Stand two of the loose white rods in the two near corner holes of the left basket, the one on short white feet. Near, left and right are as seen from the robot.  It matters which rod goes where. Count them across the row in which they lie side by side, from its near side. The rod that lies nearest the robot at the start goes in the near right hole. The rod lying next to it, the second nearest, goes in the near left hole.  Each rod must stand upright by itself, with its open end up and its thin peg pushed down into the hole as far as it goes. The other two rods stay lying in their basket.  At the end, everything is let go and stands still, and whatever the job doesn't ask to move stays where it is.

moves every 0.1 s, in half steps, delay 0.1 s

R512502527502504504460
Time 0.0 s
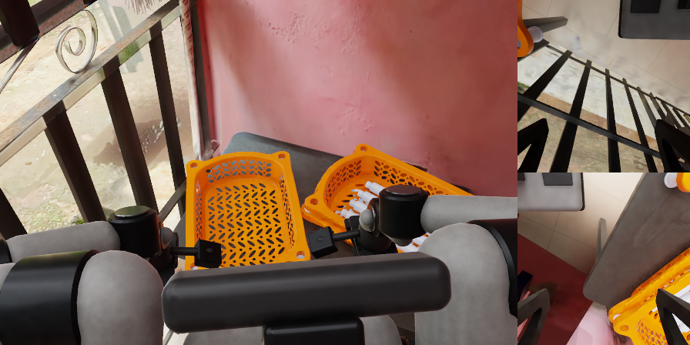C546 R544688366500600501492499600089e603601317 L453690357499600499510499401088e404601301

R523506556501510506460
R534508573503514506460
R532514567501514506478
R524516564501512508494
R524514566501514510500e492510519
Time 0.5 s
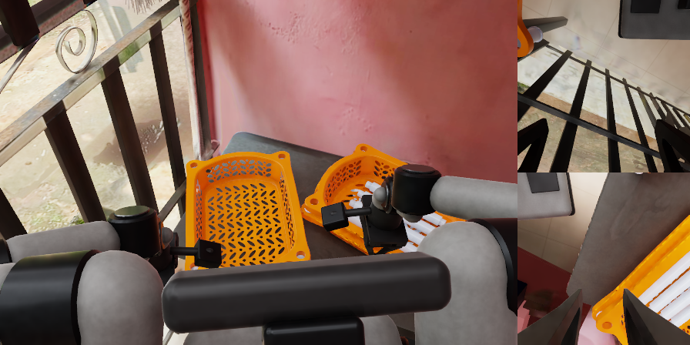C546 R551689380495600504501496600033e604603318 L453690357499600499510499401088e404601301

R518514566501512512500e490514521
R522512570503514510500
R520510574505514510500
R518520566503514512500
R519528560501516512500
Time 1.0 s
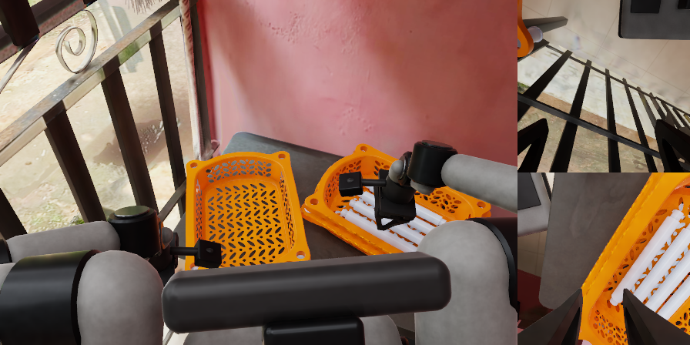C546 R558691397487599508514493599033e602607323 L453690357499600499510499401088e404601301

R518526564501516512500
R514528564503516514500
R513534561503518516500
R513538557501518516500
R513544555503520516500
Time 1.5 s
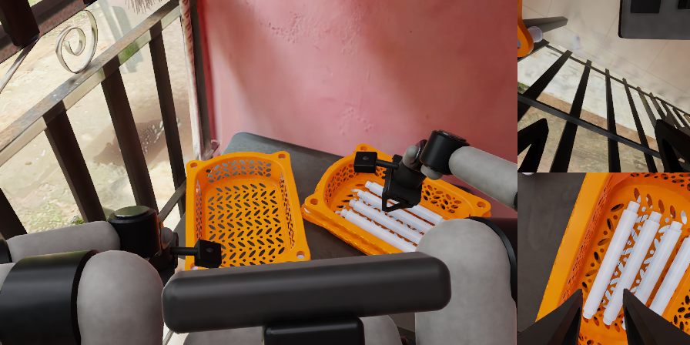C546 R566698415477596515532493594033e599617328 L453690357499600499510499401088e404601301

R509546553504522518500
R502542540503518516500
R500548528501518516500
R498546528503520516500
R500544524503518514500
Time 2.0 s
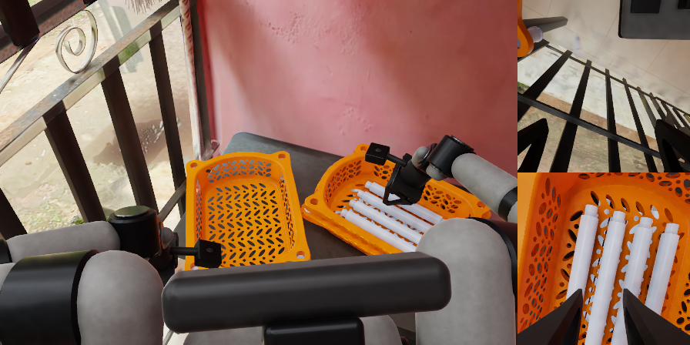C546 R569706425469592523548494588033e595627332 L453690357499600499510499401088e404601301

R495532512499510510500
R489526507501508508500
R489524507501508508500
R493526505501510508500
R494528499499508508500
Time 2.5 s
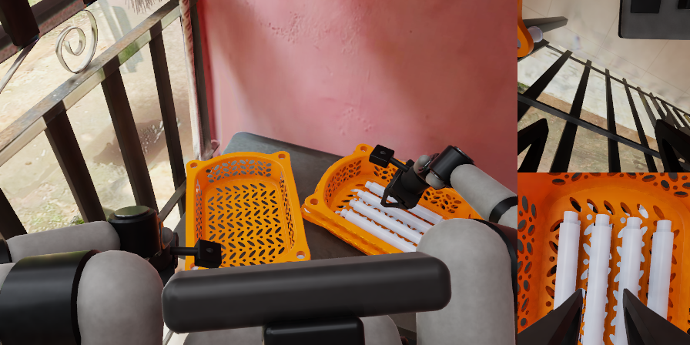C546 R570713429465589529558497581033e592633333 L453690357499600499510499401088e404601301

R492520501499506506500
R494516503501504506500
R493514505501504506500
R496518502500506504500
R492518501500506504500
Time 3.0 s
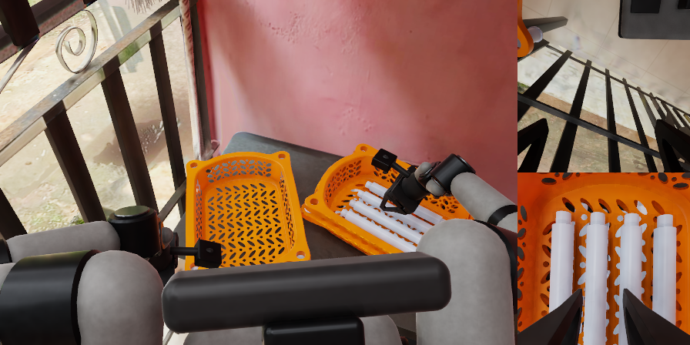C546 R570716429463587531561498579033e591636333 L453690357499600499510499401088e404601301

R492512501
R494508499
R494504501
R494502501
R494502501
R494502501
R494502501
R494502501
R496502502
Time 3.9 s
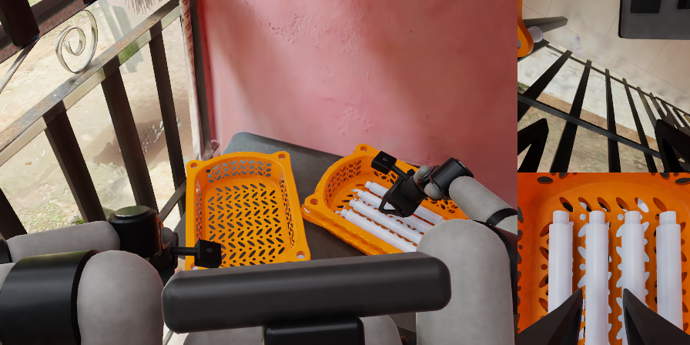C546 R570718429462587532563499578033e591637333 L453690357499600499510499401088e404601301

hold
hold
hold
R492508499
R486518497
R488524497
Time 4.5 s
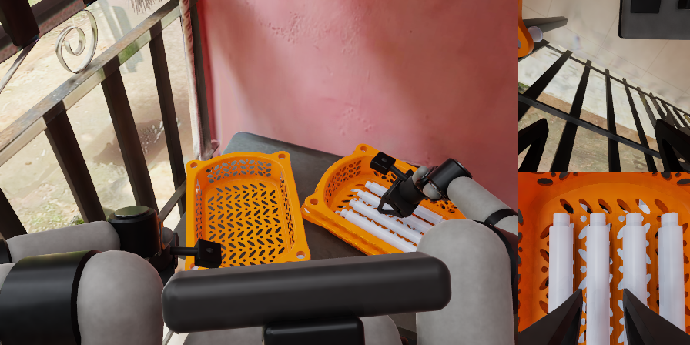C546 R569719429462587532563499578033e590638333 L453690357499600499510499401088e404601301

R497528494
R503530494
R502526498
R500524500
R498516498
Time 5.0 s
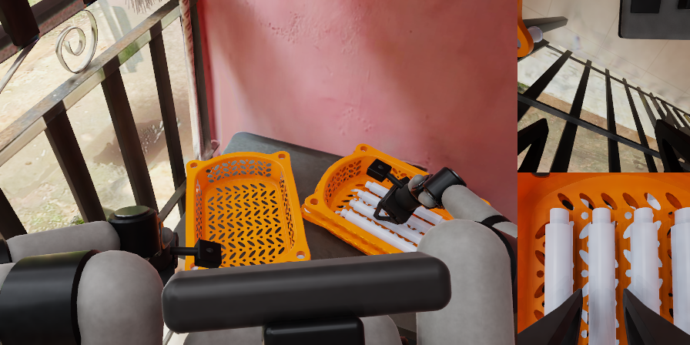C546 R568725429461586532563499577033e588641334 L453690357499600499510499401088e404601301

R500514498
R500514498
R500516498
R498514496
R498512496
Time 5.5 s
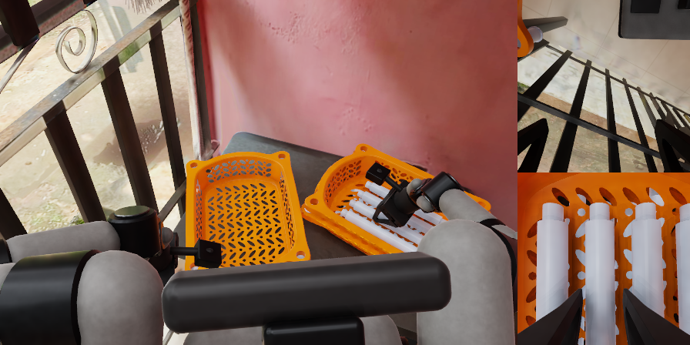C546 R568727429462586533564499577033e586642335 L453690357499600499510499401088e404601301

R500512498
R502510498
R500506496
R498504496
R500504496
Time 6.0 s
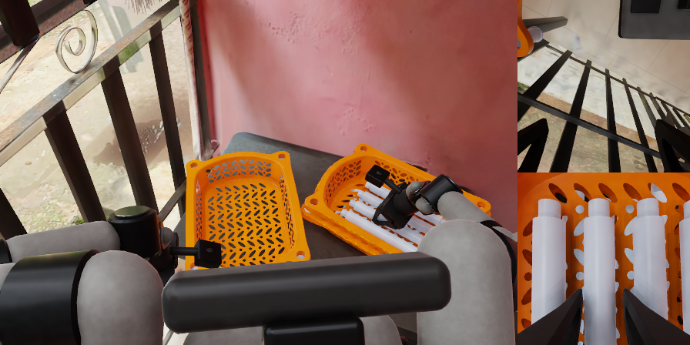C546 R568729429462586533564499577033e585643335 L453690357499600499510499401088e404601301

R500504496
R500502496
R500502496
R500504496
R500504496
R500504496
R500502496
R500502496
R500504496
R502504496
R500504496
R498504496498498500467
R500502496498498500467
R500502496500498500478
R500502496500498500478
R502504496498500500478
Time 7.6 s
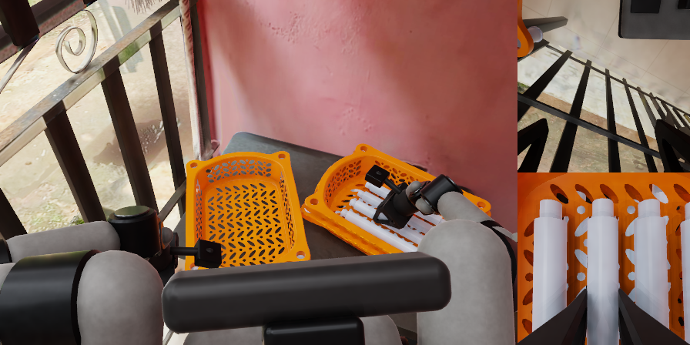C546 R568729429461586533563499577023e585643335 L453690357499600499510499401088e404601301

R502506496
R502504496
R500504496
R500504496
R500504496
R500504496
R500504496
R501504494
R500502496
R500502496
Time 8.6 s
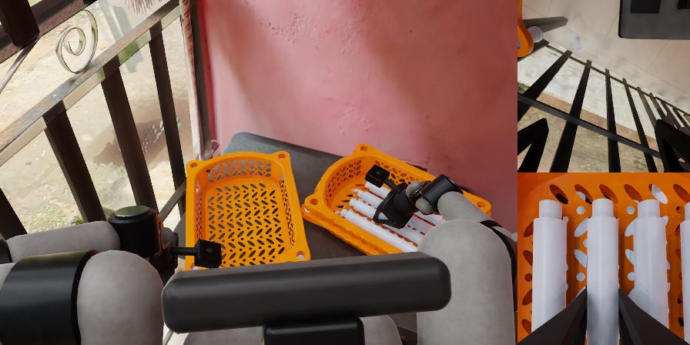C546 R568729429461586533563499577024e586642335 L453690357499600499510499401088e404601300

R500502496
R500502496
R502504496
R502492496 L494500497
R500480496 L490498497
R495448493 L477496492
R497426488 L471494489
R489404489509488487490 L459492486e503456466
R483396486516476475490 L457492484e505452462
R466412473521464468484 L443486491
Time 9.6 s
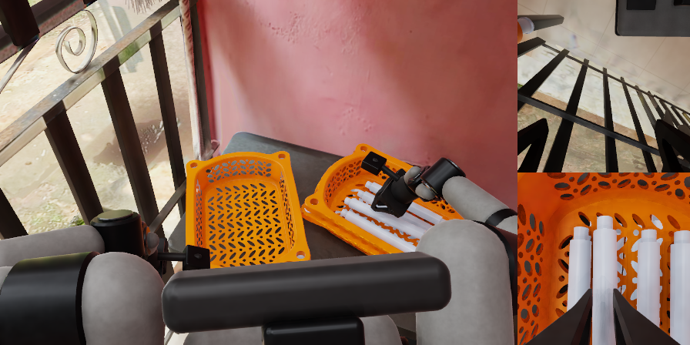C546 R562713427462587532558495581008e593636331 L448690353500600497509497400088e403596295

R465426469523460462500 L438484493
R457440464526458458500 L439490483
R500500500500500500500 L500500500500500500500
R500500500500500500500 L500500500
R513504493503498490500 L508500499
